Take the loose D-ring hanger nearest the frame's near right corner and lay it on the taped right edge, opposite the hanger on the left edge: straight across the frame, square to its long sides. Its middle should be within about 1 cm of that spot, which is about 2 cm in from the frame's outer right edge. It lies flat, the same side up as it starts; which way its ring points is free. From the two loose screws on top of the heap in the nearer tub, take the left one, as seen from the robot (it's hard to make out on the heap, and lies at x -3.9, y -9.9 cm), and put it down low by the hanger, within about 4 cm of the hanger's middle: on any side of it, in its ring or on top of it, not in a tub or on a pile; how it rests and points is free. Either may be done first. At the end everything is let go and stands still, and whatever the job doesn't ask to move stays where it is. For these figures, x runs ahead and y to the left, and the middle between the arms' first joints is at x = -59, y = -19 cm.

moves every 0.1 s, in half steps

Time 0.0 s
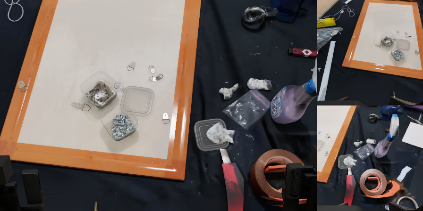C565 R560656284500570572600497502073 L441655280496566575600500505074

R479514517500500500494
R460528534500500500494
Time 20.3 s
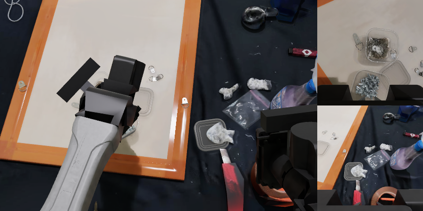C565 R549671303492571570599499512028 L478694328476587542565482574016

L485528523
L491522520
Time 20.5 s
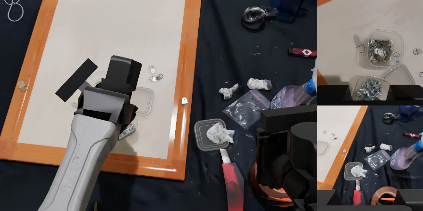C565 R549671303492571570599499512028 L476697329476588541565483574016

L497514518
L499512518
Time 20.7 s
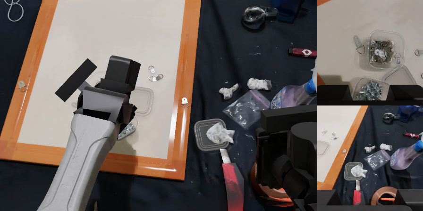C565 R549671303492571570599499512028 L476698330476588541565483574016

L499512518
L497516516
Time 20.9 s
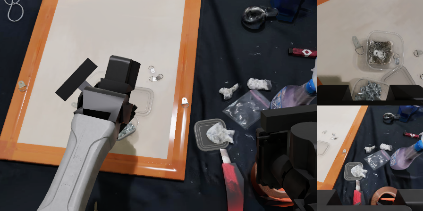C565 R549671303492571570599499512028 L476699331476587542565483574016

L495522514
L498520510
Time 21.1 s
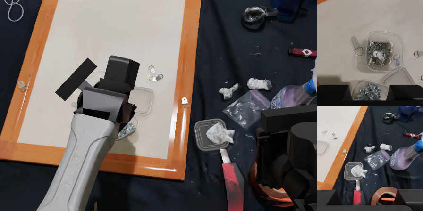C565 R549671303492571570599499512028 L476699332476587543565482574016

L498518508
L498518502
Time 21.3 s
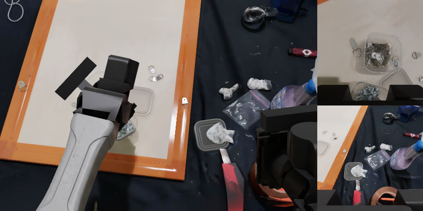C565 R549671303492571570599499512028 L476699332476587544565481573016

L498518500
L498520498
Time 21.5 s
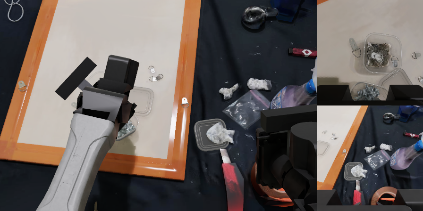C565 R549671303492571570599499512028 L476699333476587544565481573016

L498518498
L498518496
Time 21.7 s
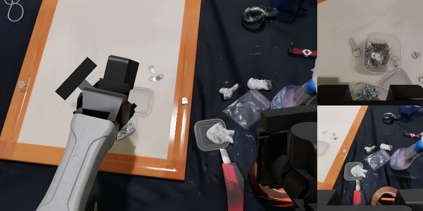C565 R549671303492571570599499512028 L476700333477587544565481573016

L498516496
L498510498
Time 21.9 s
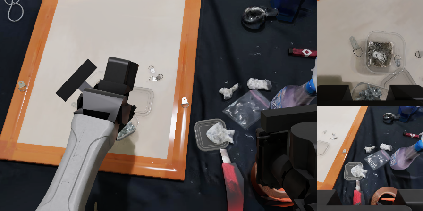C565 R549671303492571570599499512028 L476702332477587543566482573016

hold
L500496502
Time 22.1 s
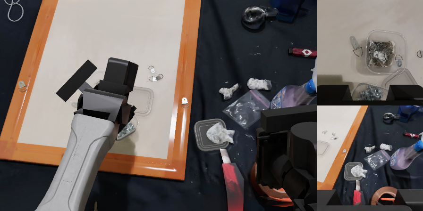C565 R549671303492571570599499512028 L476702332477588542566482573016

L500494502
L500494502
L500494502
L500496502
L500496502
L500496502
L500496502
L500496502
L500496502
L500496502
L500496502
L502496502
L502496500
hold
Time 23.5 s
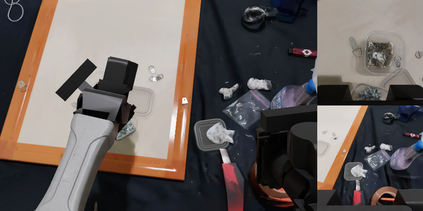C565 R549671303492571570599499512028 L476702332477587543566482573016

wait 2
L500502498
L498506500
L498508498
L498510498
